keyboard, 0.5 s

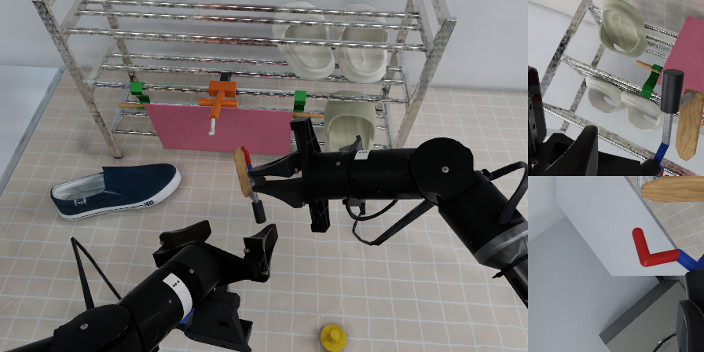R -2 437 308, -86 43 26, 22 78 -59, 14. L -38 481 248, 46 44 77, -87 41 28, 99. Camera 764, 0 81 58, 100 0 0

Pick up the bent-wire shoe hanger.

R> x14
